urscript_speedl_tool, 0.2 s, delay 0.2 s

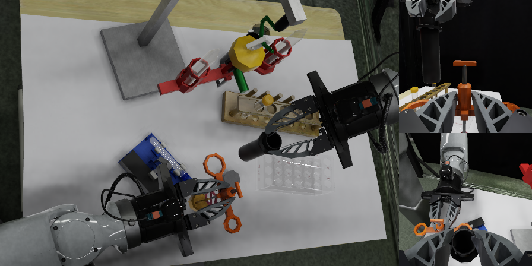R 375 635 184, -71 64 -27, -36 0 93, 28. L 337 740 112, 95 -6 31, 31 0 -95, 16. Camera 924, 35 90 26, 93 -37 0

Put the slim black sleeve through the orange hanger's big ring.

speedl(in_tool([0.024, 0.000, 0.030, 0.01, 0.00, -0.01]), a=5) # right
rq_move(255) # right
speedl(in_tool([0.000, 0.000, 0.000, 0.00, 0.00, 0.00]), a=5) # left
rq_move(255) # left
